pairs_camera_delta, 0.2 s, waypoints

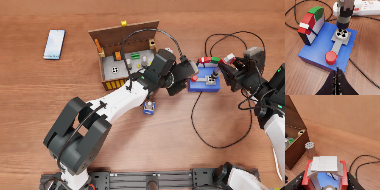R 281 -107 652, -46 -67 59, 87 -46 16, 42. L 165 -59 731, 77 -7 64, 35 88 -32, 0. Camera 792, 0 -32 -95

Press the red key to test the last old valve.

R: position x=-1 y=+1 z=+0 rotation rx=+0.1 ry=-0.3 rz=-0.2 grip=-7 | L: position x=+2 y=-2 z=-1 rotation rx=+0.6 ry=+0.1 rz=-0.3
